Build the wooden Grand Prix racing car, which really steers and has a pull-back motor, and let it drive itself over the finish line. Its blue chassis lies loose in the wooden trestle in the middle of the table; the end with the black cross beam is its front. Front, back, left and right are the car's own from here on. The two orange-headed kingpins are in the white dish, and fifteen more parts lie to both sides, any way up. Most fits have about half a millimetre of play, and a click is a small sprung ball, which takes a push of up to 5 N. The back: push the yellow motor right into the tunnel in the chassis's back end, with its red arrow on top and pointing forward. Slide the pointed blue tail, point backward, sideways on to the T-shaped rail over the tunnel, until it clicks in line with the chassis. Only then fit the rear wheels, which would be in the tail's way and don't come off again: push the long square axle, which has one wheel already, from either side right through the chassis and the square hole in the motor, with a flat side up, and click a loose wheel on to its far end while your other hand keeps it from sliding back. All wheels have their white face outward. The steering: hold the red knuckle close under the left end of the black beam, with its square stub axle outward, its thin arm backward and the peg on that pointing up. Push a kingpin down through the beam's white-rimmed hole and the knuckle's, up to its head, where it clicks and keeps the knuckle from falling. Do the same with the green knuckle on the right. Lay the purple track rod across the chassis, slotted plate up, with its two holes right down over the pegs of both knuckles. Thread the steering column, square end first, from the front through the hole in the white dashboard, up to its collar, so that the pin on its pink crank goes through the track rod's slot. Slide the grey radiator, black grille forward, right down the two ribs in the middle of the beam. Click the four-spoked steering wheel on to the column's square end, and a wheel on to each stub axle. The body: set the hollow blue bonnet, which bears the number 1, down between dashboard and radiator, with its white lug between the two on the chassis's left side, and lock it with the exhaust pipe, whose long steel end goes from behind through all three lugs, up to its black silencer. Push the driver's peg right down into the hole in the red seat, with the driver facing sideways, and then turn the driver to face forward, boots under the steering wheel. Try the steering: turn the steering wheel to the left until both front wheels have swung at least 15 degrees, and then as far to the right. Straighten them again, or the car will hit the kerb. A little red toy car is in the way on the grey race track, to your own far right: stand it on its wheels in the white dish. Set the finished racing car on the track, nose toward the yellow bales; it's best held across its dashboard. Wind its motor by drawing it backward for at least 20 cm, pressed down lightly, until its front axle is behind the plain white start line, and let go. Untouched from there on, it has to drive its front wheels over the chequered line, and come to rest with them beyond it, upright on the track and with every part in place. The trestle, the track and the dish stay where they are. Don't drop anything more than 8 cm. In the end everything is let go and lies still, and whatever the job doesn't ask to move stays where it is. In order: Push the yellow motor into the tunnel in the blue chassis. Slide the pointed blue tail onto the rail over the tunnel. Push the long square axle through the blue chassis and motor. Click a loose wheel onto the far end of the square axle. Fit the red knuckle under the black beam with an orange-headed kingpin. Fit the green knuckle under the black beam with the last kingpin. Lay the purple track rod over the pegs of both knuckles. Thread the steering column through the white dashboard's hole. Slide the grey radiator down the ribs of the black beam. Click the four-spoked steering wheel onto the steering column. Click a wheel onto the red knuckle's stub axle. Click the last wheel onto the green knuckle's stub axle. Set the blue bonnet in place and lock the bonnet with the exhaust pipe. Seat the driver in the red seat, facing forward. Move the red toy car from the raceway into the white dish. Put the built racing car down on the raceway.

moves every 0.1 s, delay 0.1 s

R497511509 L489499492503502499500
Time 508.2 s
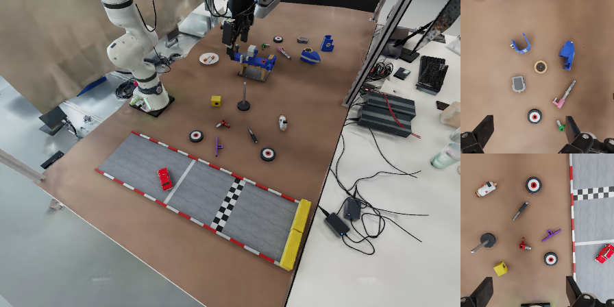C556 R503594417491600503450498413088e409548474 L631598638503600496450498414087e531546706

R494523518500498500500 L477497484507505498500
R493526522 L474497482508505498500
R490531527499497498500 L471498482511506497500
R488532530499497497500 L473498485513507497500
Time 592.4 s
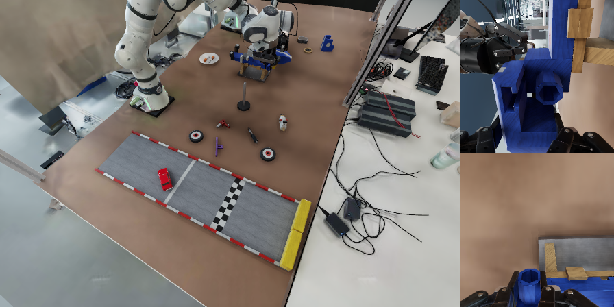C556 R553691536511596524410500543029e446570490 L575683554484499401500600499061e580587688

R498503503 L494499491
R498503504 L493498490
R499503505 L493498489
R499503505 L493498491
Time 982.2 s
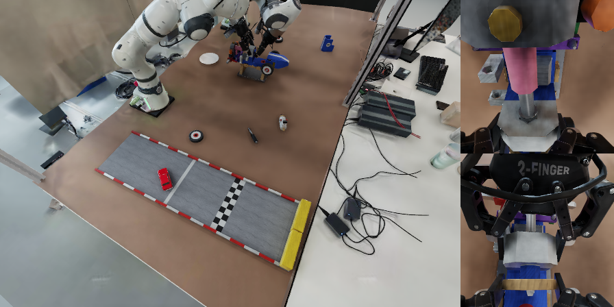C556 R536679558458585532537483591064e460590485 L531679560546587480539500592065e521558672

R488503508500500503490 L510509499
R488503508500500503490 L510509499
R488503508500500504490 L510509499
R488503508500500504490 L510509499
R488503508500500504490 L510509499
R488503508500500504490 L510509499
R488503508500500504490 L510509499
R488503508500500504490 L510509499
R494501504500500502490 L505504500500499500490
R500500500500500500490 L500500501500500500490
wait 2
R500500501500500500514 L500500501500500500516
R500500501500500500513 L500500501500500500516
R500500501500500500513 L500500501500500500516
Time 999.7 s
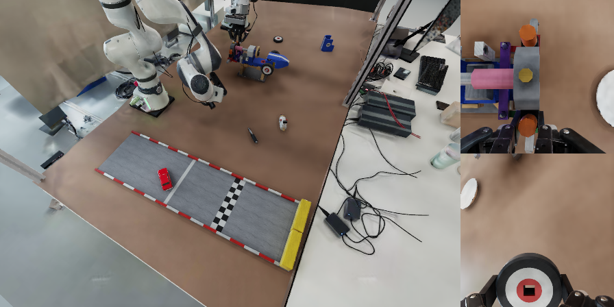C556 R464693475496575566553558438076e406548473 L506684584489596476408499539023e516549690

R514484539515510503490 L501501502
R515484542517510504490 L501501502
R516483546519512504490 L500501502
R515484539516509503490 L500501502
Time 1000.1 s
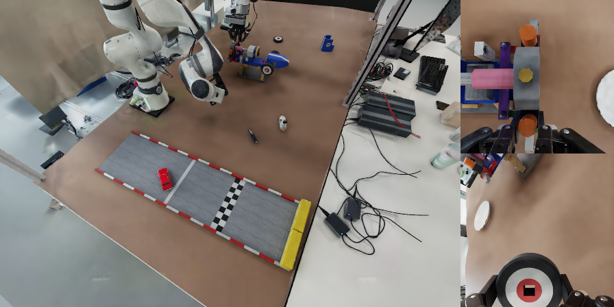C556 R467691485501565576543569441076e408549470 L506684584489596476408499539023e516549690

R515485542517510503490 L500501502
R517484545518512504490 L501501502
R514485538515510503490 L501501502
R514485542516510503490 L500501502
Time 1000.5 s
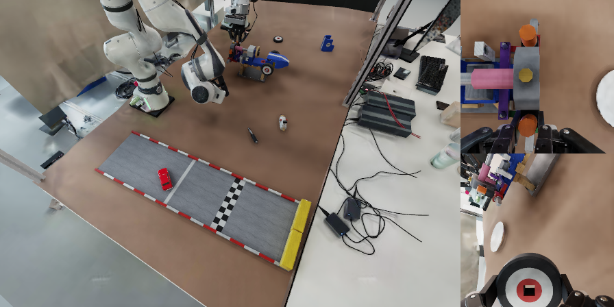C556 R472689495506554584534578448076e411551467 L506684584489596476408499539023e516549690

R514485546518512504490 L500501502
R511485539515510503490 L500501502
R511486542516511504490 L501501502
R513485545518512504490 L501501502
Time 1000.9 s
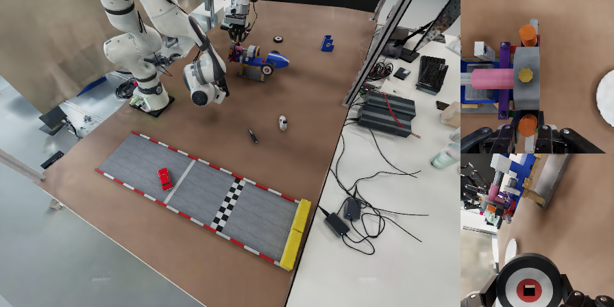C556 R475688505513543589524586455076e415553463 L506684584489596476408499539023e516549690

R511485537515510503490 L500501502
R512486540516511503490 L500501502
R515485543518512503490 L500501502
R512485536515510502490 L501501502
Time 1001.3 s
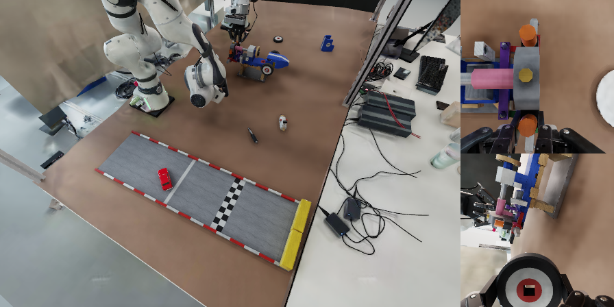C556 R478687515521531593515593466076e419556460 L506684584489596476408499539023e516549690

R513487540516511502490 L501501502
R515487542517513502490 L500501502
R513487534514511500490 L500501502
R513488538515511500490 L500501502
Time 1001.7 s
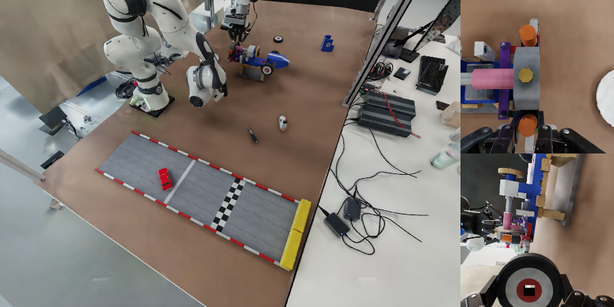C556 R481687526530520593505597478076e424560456 L506684584489596476408499539023e516549690

R516489540517513501490 L501501502
R515489533514511500490 L501501502
R514492534512509499490 L500501502
R516493531510508498490 L500501502
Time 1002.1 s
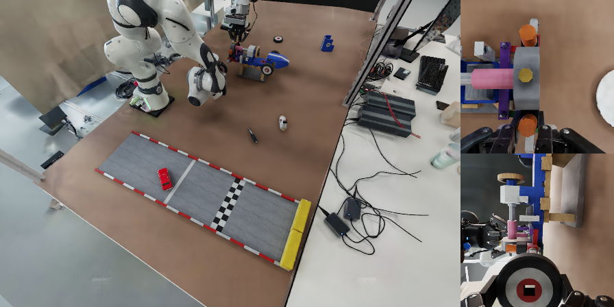C556 R483687536537510592499599489076e430566452 L506684584489596476408499539023e516549690

R519493529509508498490 L500501502
R519493527508507497490 L501501502
R518493523506506497490 L501501502
R516493518505505496490 L500501502
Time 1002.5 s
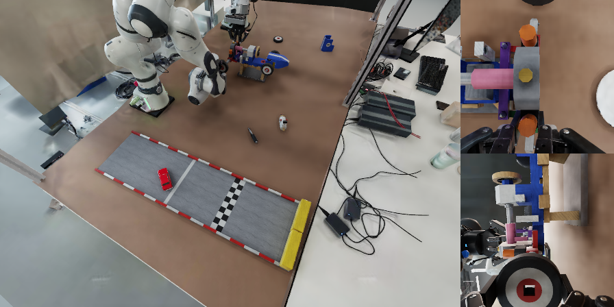C556 R486689543542505591496600496076e436572449 L506684584489596476408499539023e516549690

R515494514503504496490 L500501502
R515494511502503495490 L500501502
R514494510501503495490 L501501502
R514495510501503496490 L501501502
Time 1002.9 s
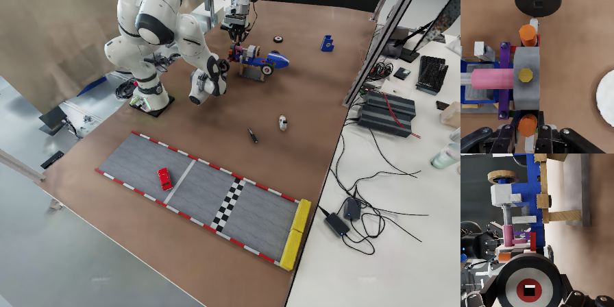C556 R487690546543502590496600499076e439577448 L506684584489596476408499539023e516549690

R513496510500503496490 L500501502
R511496508500502496490 L500501502
R510495506500502496490 L500501502
R509494504499502496490 L501501502
